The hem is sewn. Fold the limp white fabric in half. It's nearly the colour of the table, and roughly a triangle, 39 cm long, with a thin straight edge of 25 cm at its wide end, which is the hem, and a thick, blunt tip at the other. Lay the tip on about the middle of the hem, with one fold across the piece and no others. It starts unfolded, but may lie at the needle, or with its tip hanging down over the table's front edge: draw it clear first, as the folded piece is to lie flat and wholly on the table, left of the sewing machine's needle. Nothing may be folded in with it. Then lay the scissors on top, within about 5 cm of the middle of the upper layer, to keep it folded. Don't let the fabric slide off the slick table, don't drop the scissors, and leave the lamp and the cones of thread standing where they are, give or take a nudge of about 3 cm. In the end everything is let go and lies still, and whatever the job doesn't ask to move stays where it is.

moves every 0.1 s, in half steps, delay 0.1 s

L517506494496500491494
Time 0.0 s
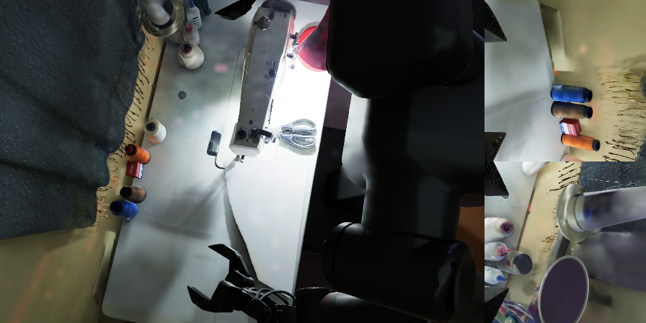C581 R479722387420559490489502599103e605672353 L468748221427557538548502588104e588665211

L534514487492500484494
L552518479486502477484e520460448
L565522471482502471486e518450432
L548514486489506480490
L547514488489504480486
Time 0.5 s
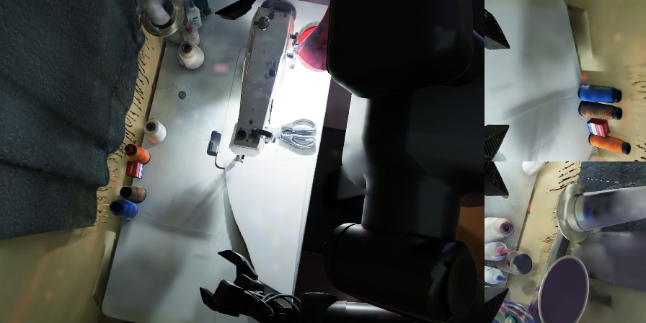C581 R479722387420559490489502599103e605672353 L478752217440573532548502588087e590659203

L559522479485500473489
L542512485489502480491e498474461
L540512488491502480486e493474456
L559520479485504473489
L542512487489502482491
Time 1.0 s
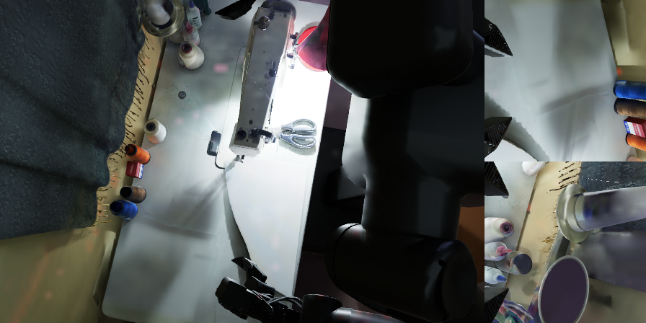C581 R479722387420559490489502599103e605672353 L491758212458588523549501587070e590654196

L540512486489502482486
L556520478487500472488
L538512486491502482491
L532510490489502482486
L553518480485502473489
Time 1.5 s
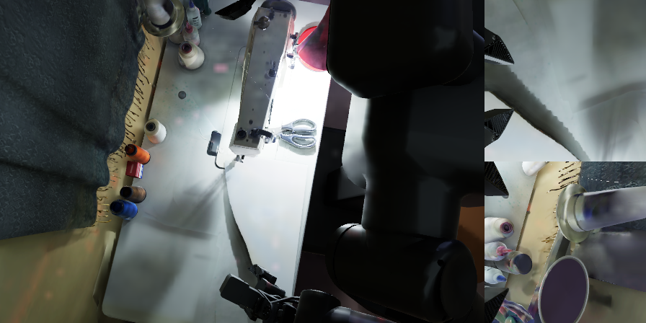C581 R479722387420559490489502599103e605672353 L503762207475596514549500587055e588653192

L532512488492502484492
L530512486492502484486
L545518482488500478488
L536514487489502482491
L520520491493502489491
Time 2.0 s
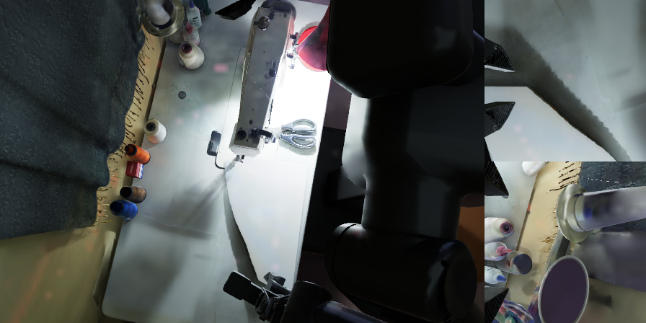C581 R479722387420559490489502599103e605672353 L515766203493600504549499587037e584655190

L514526490496500493493
L513526493497500495495
L509520494
L507516496497500497500
L507514496
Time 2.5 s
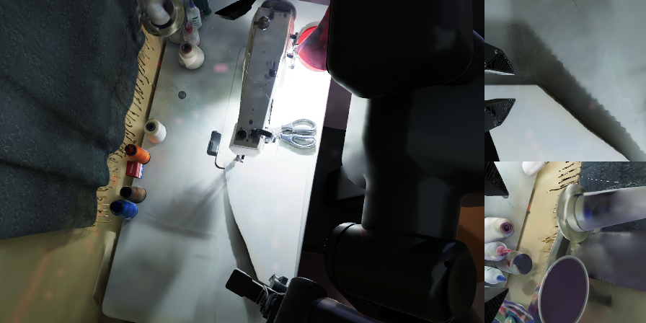C581 R479722387420559490489502599103e605672353 L518771201498600502549500587031e581657190

L504512499500500498500
L505512497500500498500
L505512497499500496500
L503512497
L501506498
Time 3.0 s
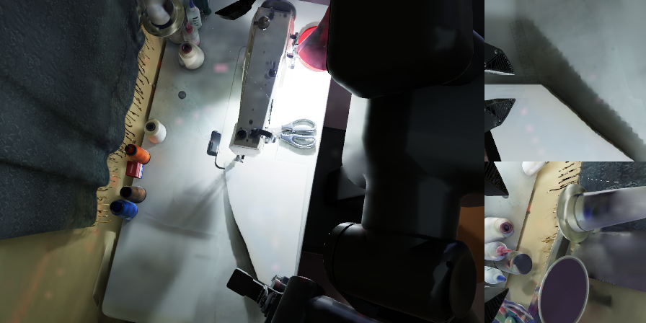C581 R479722387420559490489502599103e605672353 L520774200500600501549499587031e580658190

hold
hold
hold
L500506498
L501510498
L503514495
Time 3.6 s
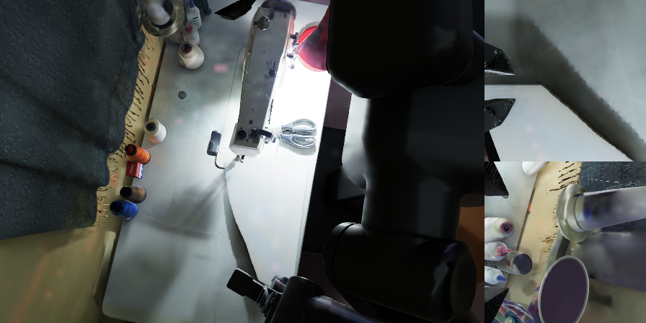C581 R479722387420559490489502599103e605672353 L520775200501600501549499587031e580659190

L501508498
L501508498
L500510498
L500510498
L500510500
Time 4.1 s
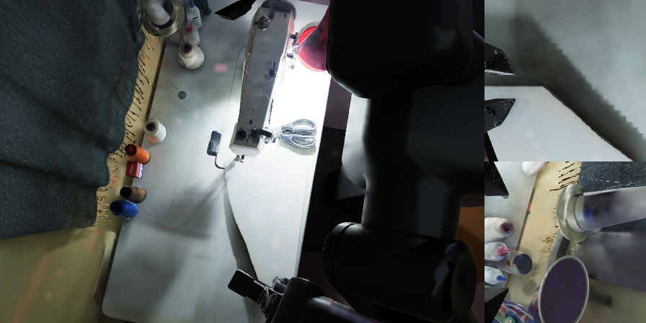C581 R479722387420559490489502599103e605672353 L520777199501600501549499587031e579659190

L499510502
L499512502
L498510500
L498510500
L499510502
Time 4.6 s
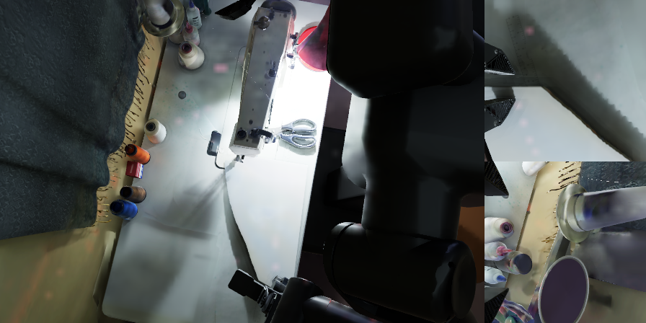C581 R479722387420559490489502599103e605672353 L520780199501600501549499587031e579660191

L499512502
L499512502
L500500500
L500500500
L500500500
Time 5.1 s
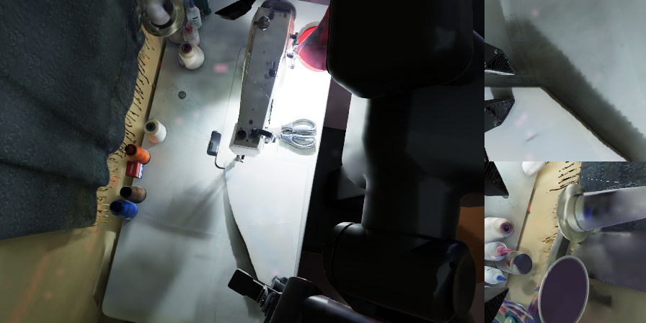C581 R479722387420559490489502599103e605672353 L520781199500600501550499587031e578661191

hold
L500500500500500500470
L502500500500500500470
L501500498498500500478
L503502497500500500492
L503502497500500498492
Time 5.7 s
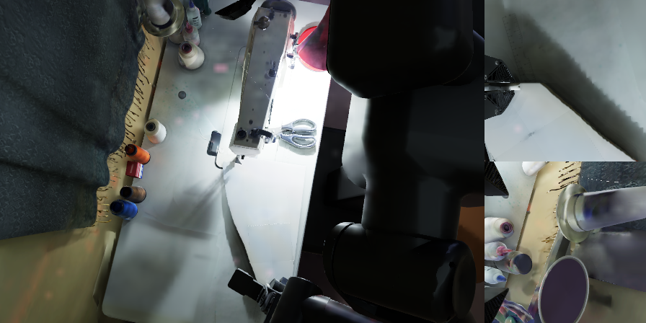C581 R479722387420559490489502599103e605672353 L520781199500600501550499587009e578661191

L503502497500500498492
L503502497
L503502497
L503502497
L503502497
L503502497
L503502497
L503502497
L503502497
L499498482
L495496464498498500492
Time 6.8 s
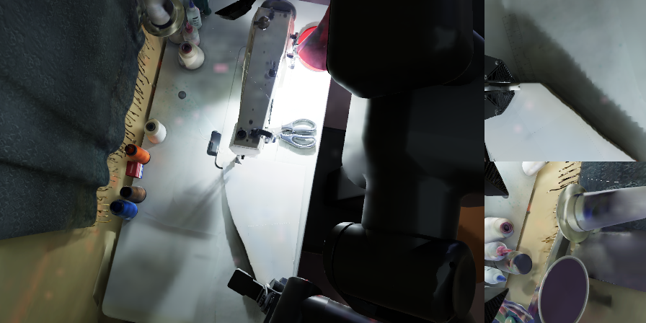C581 R479722387420559490489502599103e605672353 L520781199501600502550498587009e578660190

L495496454496496501492
L496496460498494499492
L494498468500492498492
L492498469500490500492
L491498473500484500492
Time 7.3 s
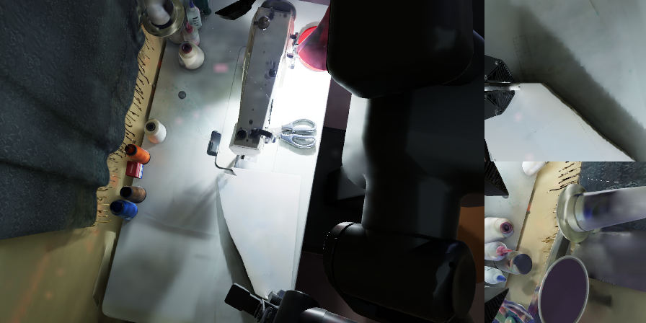C581 R479722387420559490489502599103e605672353 L518780190501600500545500589009e577660190

L492500477500478500492
L492500485500472500492
L494500491500468502492
L497500503500468502492
L501500510500468500492
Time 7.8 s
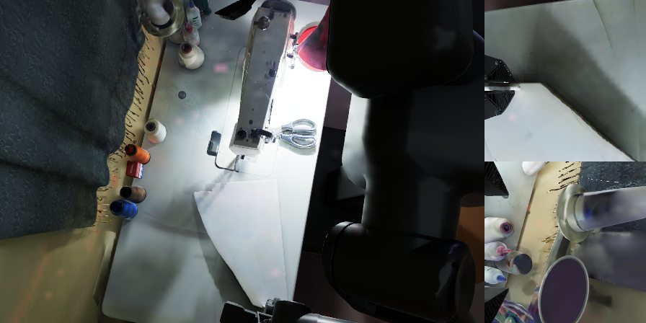C581 R479722387420559490489502599103e605672353 L518780186501600499523500597009e578664196

L502500522502468501492
L503500528503466503492
L508500533500464502492
L509500537500464500492
L507500544502466501492e507518560
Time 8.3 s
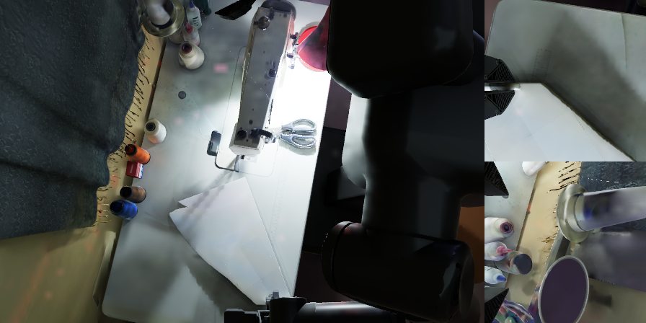C581 R479722387420559490489502599103e605672353 L521780191501600499495501600009e580669209

L507500546503466503492e508514558
L515500544502466501492
L517500549502466500492
L514500554502466501492
L519500543500470500492
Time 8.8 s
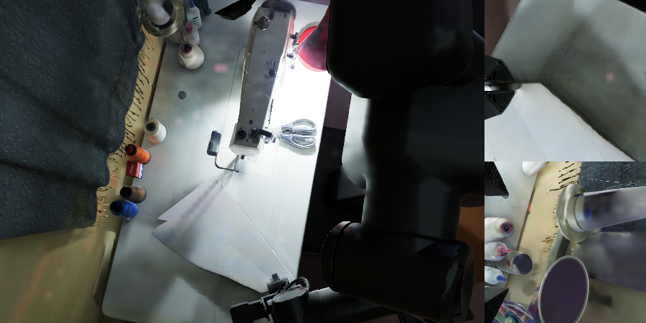C581 R479722387420559490489502599103e605672353 L522780204499600501466499594009e583671221

L532502535499472496492
L528502538501474498492
L520502524501484498492
L520502522500488498492
L513502526500486500492e518484491
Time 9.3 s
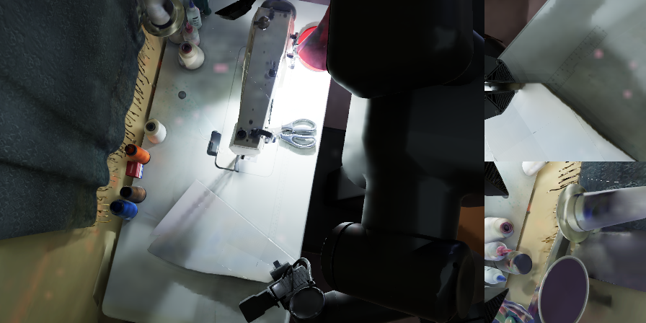C581 R479722387420559490489502599103e605672353 L526780211500600500448500585009e589667220

L518502529502486500492
L516502513500492498492
L510500514500492498492
L506500517502492500492e509488479
L506500517502494500492e508486475
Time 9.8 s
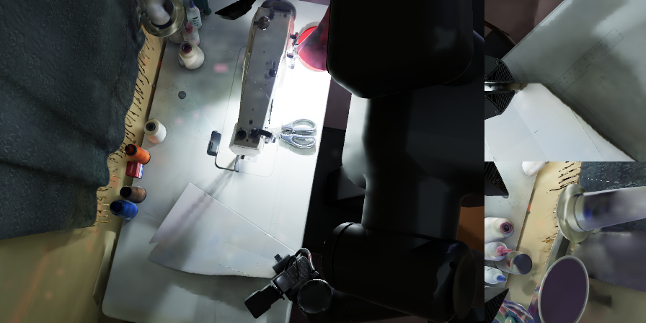C581 R479722387420559490489502599103e605672353 L528780216499600501439499580009e592665220

L513502509500496498492
L510500514500494500492
L508500516500492500492e509488485
L507500511e505490478
L509502502
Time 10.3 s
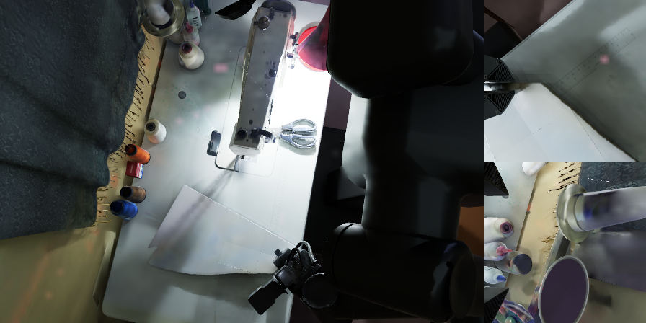C581 R479722387420559490489502599103e605672353 L529780219499600500436499577009e593663217

L506500499
hold
hold
hold
hold
L506470499511498495492
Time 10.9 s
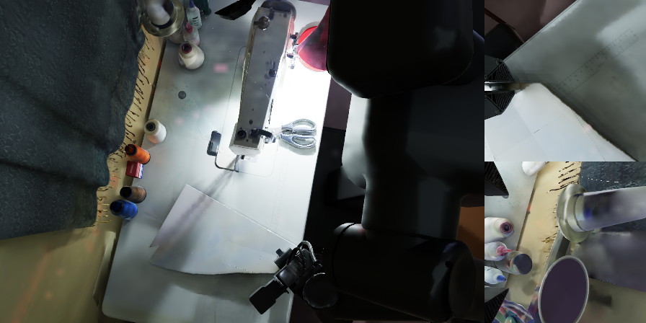C581 R479722387420559490489502599103e605672353 L530780218500600500436500577009e593662214

L510440498522494488492
L506418482523490486492
L503408481526488487492e495462417
L494408483526484487492e493456405
L499414482522484482492
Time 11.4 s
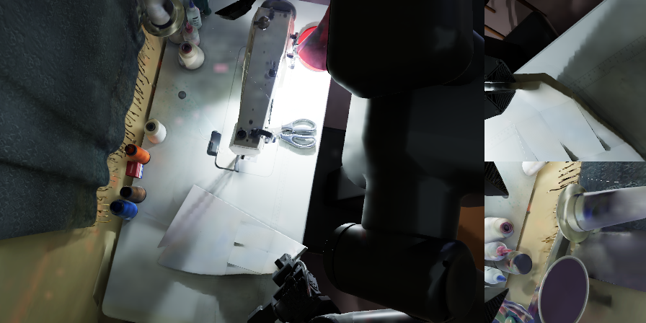C581 R479722387420559490489502599103e605672353 L531759219510596526427489568009e592657204

L478420493523478484492
L464426497521472484492e478468436
L442440506515470488492e470474437
L435450512512474489492
L429464522510478491492
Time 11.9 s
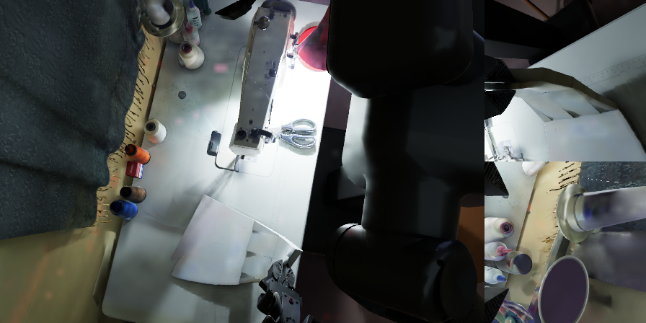C581 R479722387420559490489502599103e605672353 L521741221513588546411490545009e587652189

L423474522507478496492e459504467
L433480521506482499492e461492458
L442486517502488493492
L435492521499484490492
L432490523500486494492e446508472
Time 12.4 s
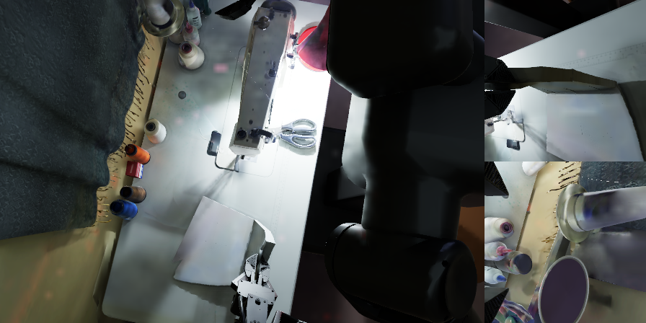C581 R479722387420559490489502599103e605672353 L505738225511586550404496528009e577654184

L430496526499488494492e433502463
L432508517493490489492
L435506521496490493492
L431512521496488493492e425518488
L429522522494488491492e413516489
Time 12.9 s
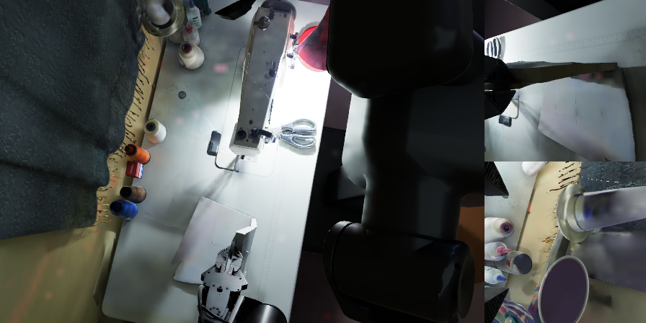C581 R479722387420559490489502599103e605672353 L490739231512586550401505516009e562659181

L436520518492492492492
L436526518494492491492
L435536519491490490492
L440534517491492490492e417516515
L441534521493494487492e410514519
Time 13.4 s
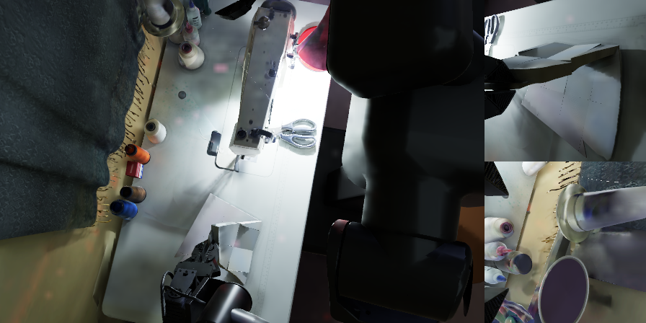C581 R479722387420559490489502599103e605672353 L478747234517588545402515508009e545664183

L441544511488494486492
L444540514491494488492
L450542521490494486492
L451546519490494484492e411508549
L455544519492494485492e415502548
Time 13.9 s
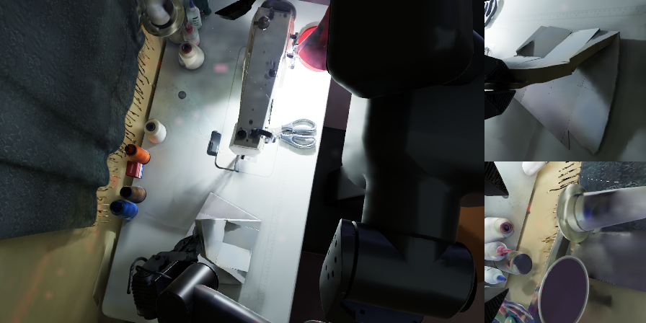C581 R479722387420559490489502599103e605672353 L468759237528588538405530501009e526669191

L465522509494498493492
L472518511495498495492
L480524509494498493492
L482524511496498493492
L482518509497498495492e461492526
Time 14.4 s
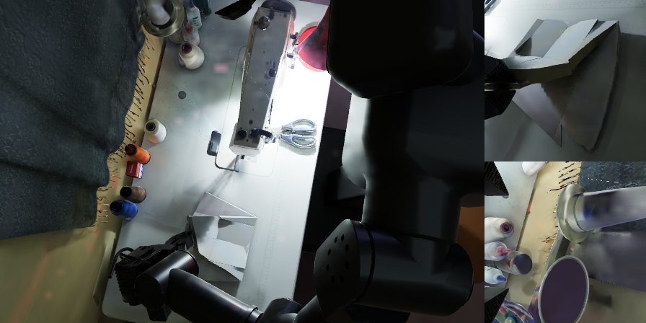C581 R479722387420559490489502599103e605672353 L463767239535587534408539496009e512669201

L483514506497498497492e466490519
L484510504497500497492
L486510503497500497492
L489510507
L489510507498500499492
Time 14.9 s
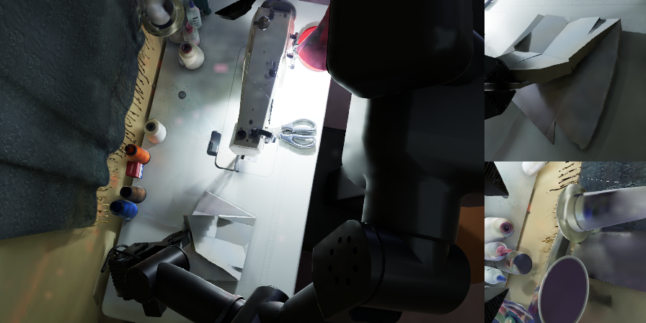C581 R479722387420559490489502599103e605672353 L460770239538587532410542494009e506668206

L491512504498500499492
L493506506498500499522
L495502503500500500522
L497500503500500500519
L497500503500500500508
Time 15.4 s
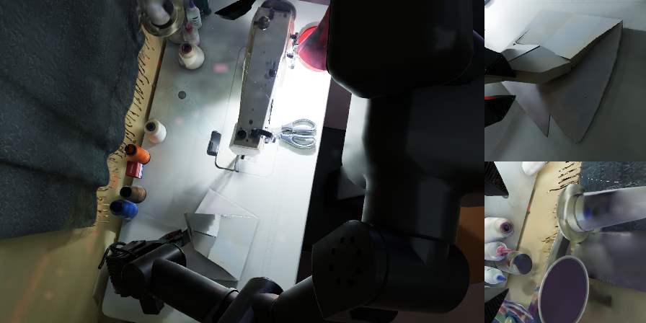C581 R479722387420559490489502599103e605672353 L460772239540586531410544493028e503668209

L497500505
hold
hold
hold
hold
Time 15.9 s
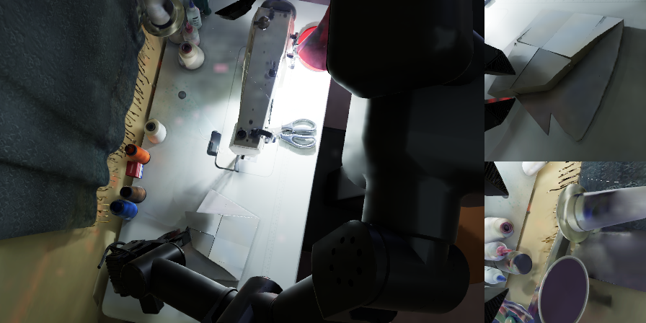C581 R479722387420559490489502599103e605672353 L459771240540586531410544493029e503668210

hold
hold
hold
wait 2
L508492500495510505500
L516482500490518509500
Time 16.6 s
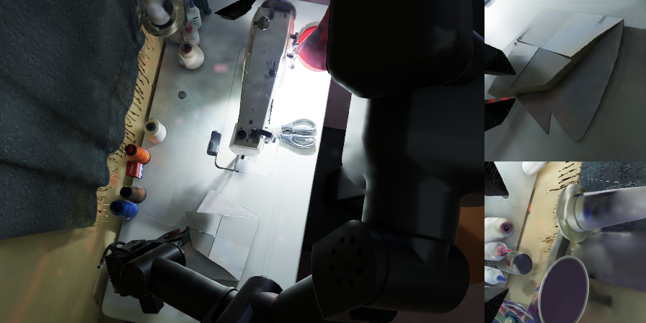C581 R479722387420559490489502599103e605672353 L459771240539588529409542494029e504668208

L529476499486526512500
L534474496485532512500
L537476499485534514500e516482449
L537476499485534514500e508476451
L536484497486536512500
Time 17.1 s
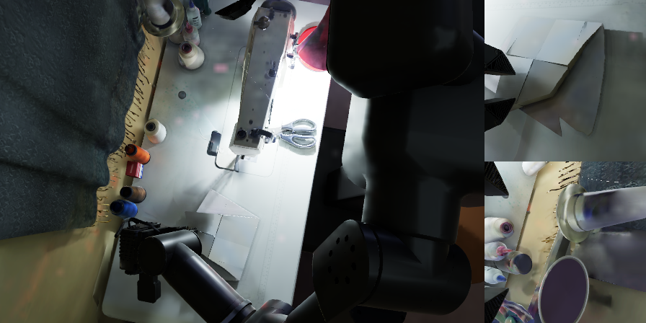C581 R479722387420559490489502599103e605672353 L465765240533594510406532512029e509667200

L532492502488536511500
L536498505490538509506
L541500506491538506506e494484483
L539500507492536508507e491482482
L530498505492536510505
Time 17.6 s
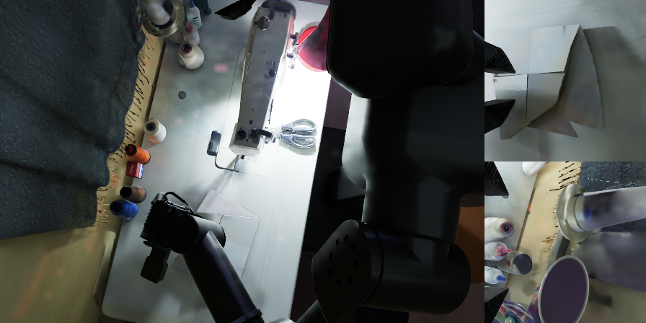C581 R479722387420559490489502599103e605672353 L474764242523597490413525542035e510664194

L531498507493538512506
L534500506494538510500
L537500507494538510505
L536500505495536512500
L541500508496536509505e497488488
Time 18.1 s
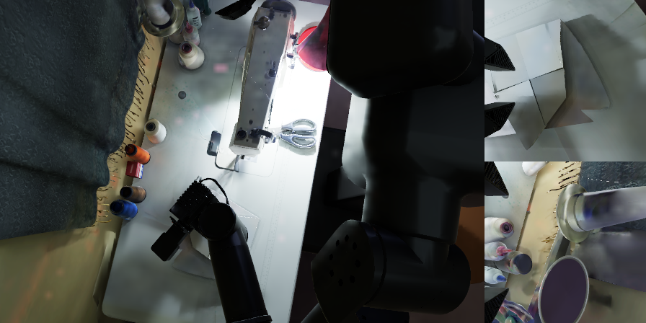C581 R479722387420559490489502599103e605672353 L480764244506598480429518568041e511662192

L541502506496536509500e495488489
L530498505497538513506
L531500507499538513500
L536502505499536511506
L538502505499536511500
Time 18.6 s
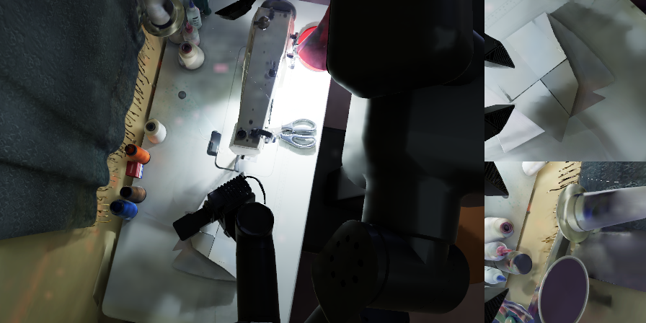C581 R479722387420559490489502599103e605672353 L487764246487597479453513587048e512661189

L541502506501536510505
L540502504502536508500
L540502504502536508505
L536500503502536510500
L538502505502536510506
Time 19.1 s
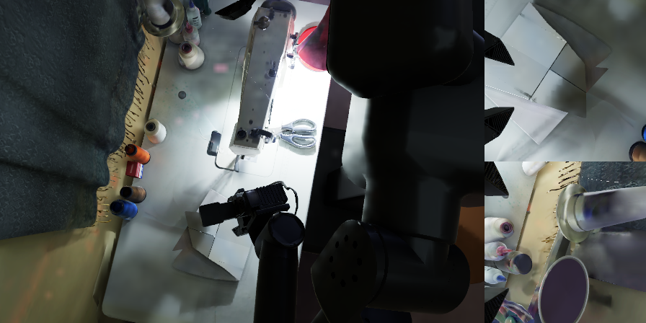C581 R479722387420559490489502599103e605672353 L495763249471595488483507598054e515659185

L538502503502536510500
L540502502504536509505
L538502503504536509500
L540504502504536507505
L539502507506536507500
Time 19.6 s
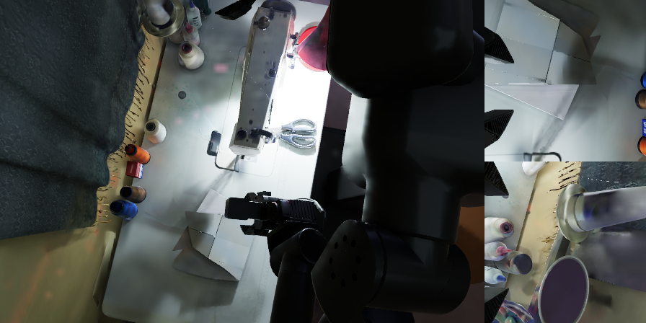C581 R479722387420559490489502599103e605672353 L502763253460592505516502599060e517657182

L546504519506534509505
L554506534504534509500
L544506528503522503500
L540506535503512503500e521522511
L541506547503510505500e528534522
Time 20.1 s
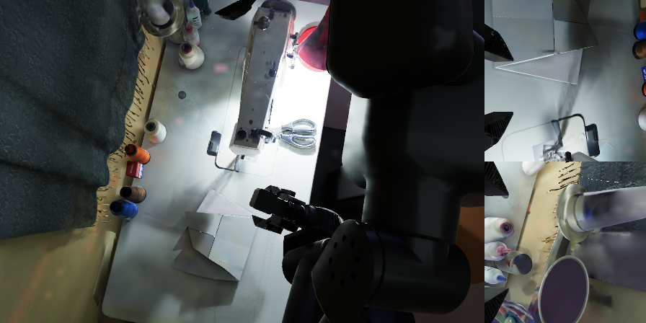C581 R479722387420559490489502599103e605672353 L511764260456588519539500592064e519659182

L556508560503512503500
L539504540502508501500
L536504543502504501500
L539506550501504504500
L550506568503506503500
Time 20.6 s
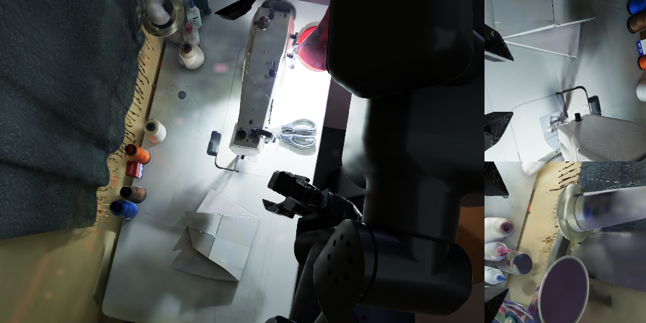C581 R479722387420559490489502599103e605672353 L520765272454585523545500589064e524666189

L536504545
L532504546502498500500e534528529
L530506554502494501500e545534540
L540506570502492501500
L531506548
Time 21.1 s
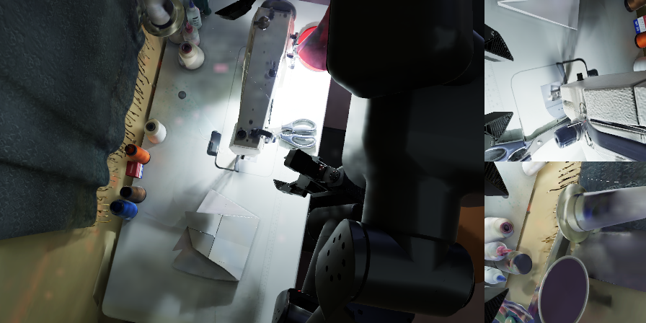C581 R479722387420559490489502599103e605672353 L528767285451584524544500590064e531674200

L523504552502490500500
L519506557500482500500
L525504576501480498500e569530569
L522502554501486498500e559518545
L519510545501484498500
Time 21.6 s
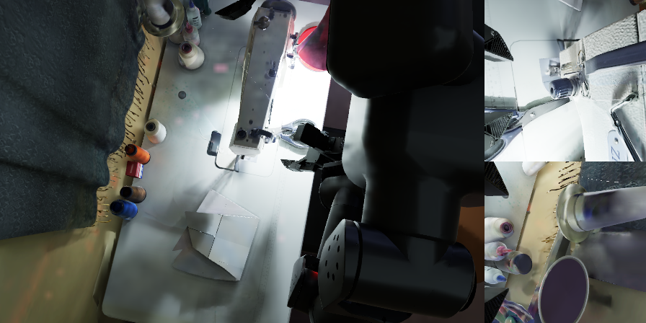C581 R479722387420559490489502599103e605672353 L532767300449584519534499594064e541681214

L512514547500482498500
L505510554501482498500
L504508542501486498500e547504548
L499512527500490500500e542500535
L500516515498490499500
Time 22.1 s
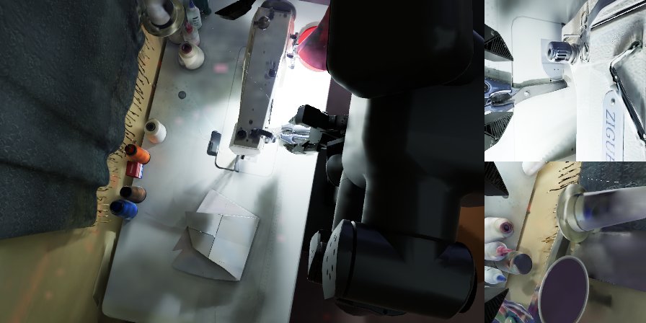C581 R479722387420559490489502599103e605672353 L533770310447583513523499597064e550683225

L495512514500492498500
L493508514500494498500
L494508510
L494508508500496500500e520498514
L492508508500494500500e522498513
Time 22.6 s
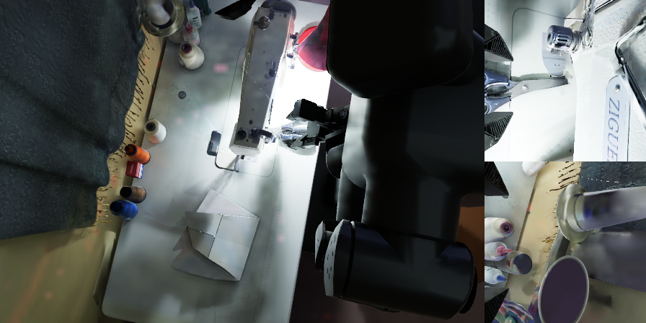C581 R479722387420559490489502599103e605672353 L530772313446583511519499598064e553683230

L499510504500494498500
L500506506
hold
hold
hold
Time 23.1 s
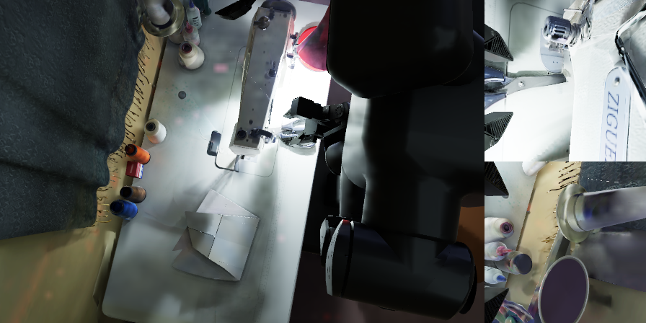C581 R479722387420559490489502599103e605672353 L530774314446584510516499599064e555683233

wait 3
L498506500500496500506
L496510499500494500506
L496512501500496498505
L496508501
L496510501500498500500
L494512501500496500500
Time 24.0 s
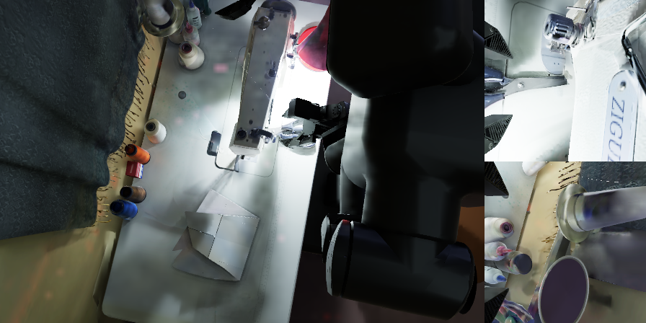C581 R479722387420559490489502599103e605672353 L529776314446584508513499599070e556683235

L494512501
L498508500
L500510498
L500512500
L500514500
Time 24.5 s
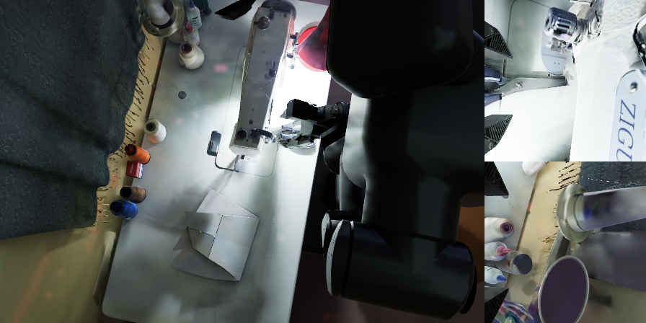C581 R479722387420559490489502599103e605672353 L528778314446584507512499599070e556683237

L500514500
L502514500
L502512500
L502512500
L500514500
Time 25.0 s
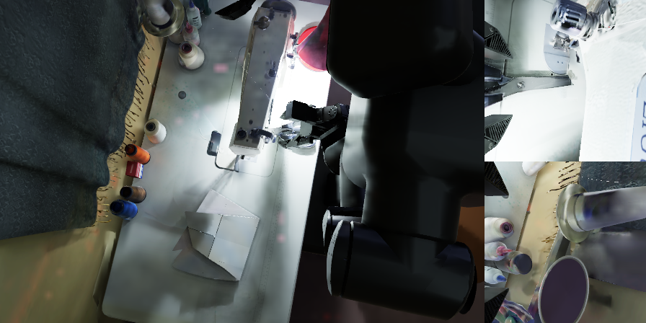C581 R479722387420559490489502599103e605672353 L528782314446584507512499599070e557683239

L502514500
L502512500
L502512500
L500510500
L500510500
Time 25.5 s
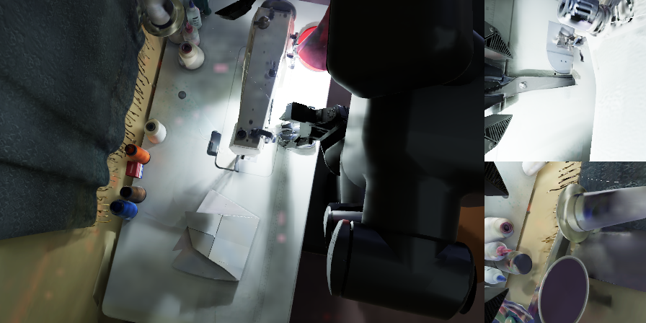C581 R479722387420559490489502599103e605672353 L528785315446584507512499599070e557682242

L500500500
L500500500
hold
hold
L500494498500500502488
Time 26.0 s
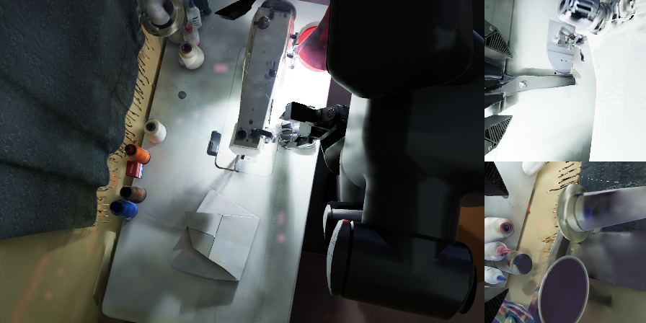C581 R479722387420559490489502599103e605672353 L528785315446584507511499599072e557682242

L500486498500500502488
L500488500500500500460
L500496500500500500460
L500500500500500500460
L500502498500500500460
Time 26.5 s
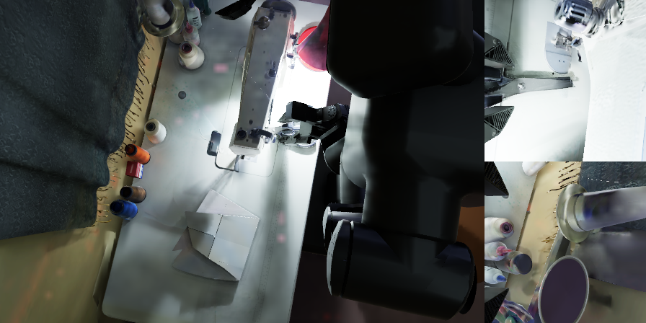C581 R479722387420559490489502599103e605672353 L528783315446584507511499599050e557683241

L500502500500500500460
L500500500500500500460
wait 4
L507474496500504498490
L515448492
L520456491500510500490
